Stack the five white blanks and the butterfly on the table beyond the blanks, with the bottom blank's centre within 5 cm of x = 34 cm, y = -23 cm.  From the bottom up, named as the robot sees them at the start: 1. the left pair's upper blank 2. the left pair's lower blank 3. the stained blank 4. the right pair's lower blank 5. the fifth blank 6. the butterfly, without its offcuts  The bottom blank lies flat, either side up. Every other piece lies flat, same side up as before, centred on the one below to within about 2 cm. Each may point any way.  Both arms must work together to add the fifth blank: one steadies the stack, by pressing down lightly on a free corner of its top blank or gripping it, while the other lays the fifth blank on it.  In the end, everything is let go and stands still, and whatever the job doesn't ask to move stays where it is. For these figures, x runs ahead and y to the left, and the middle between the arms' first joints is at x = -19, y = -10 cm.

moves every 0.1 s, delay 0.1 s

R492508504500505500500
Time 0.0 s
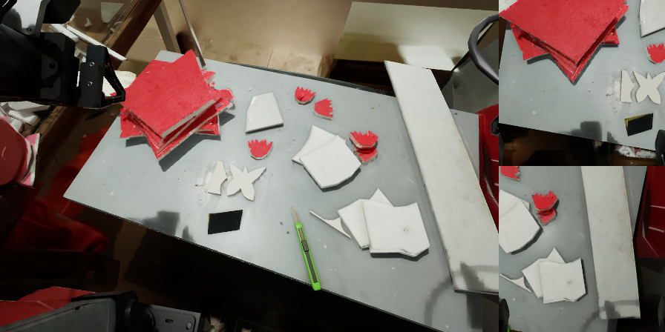C560 R578565295507588547599499485098 L444563316507589546599500486098

R485517509499510501500
R477524513499516501500
R477523515501522500500
R483516515504524500500
R485516516505526500500
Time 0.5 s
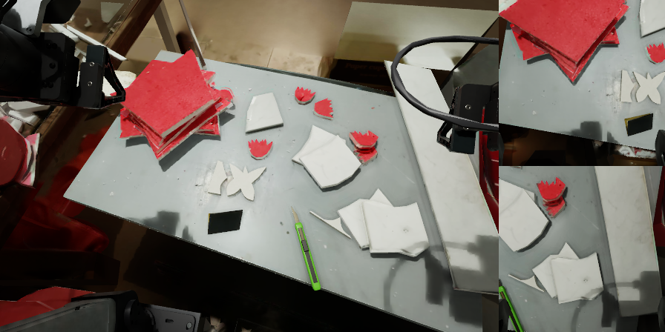C560 R568575298509591540598500478098 L444563316507589546599500486098

R486518517505528500500
R486519516503525500500
R485523518502526500500
R483525519502527499500
R484523516502525499500
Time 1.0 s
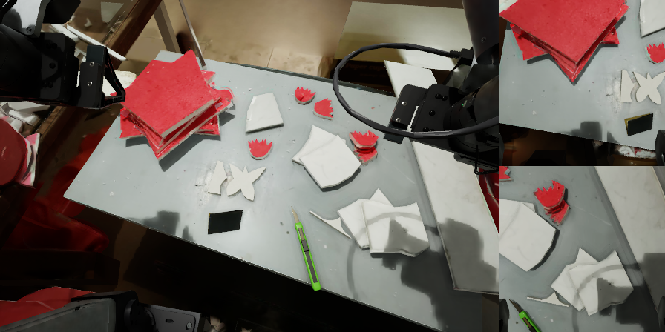C560 R559583304518591537589500455098 L444563316507589546599500486098

R483525516501525499500
R483525516501526499500
R484523514501524499500
R482523515502524499500
R481521516503525499500
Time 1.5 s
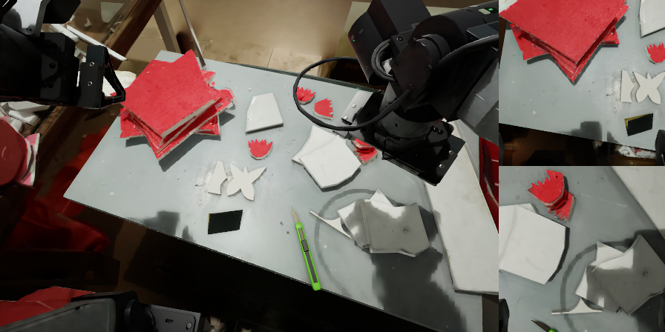C560 R549596309526593527576498435098 L444563316507589546599500486098

R482517516504523499500
R480517518504523499500
R479518518503524499500
R481516516503522499500
R481520514501521499500
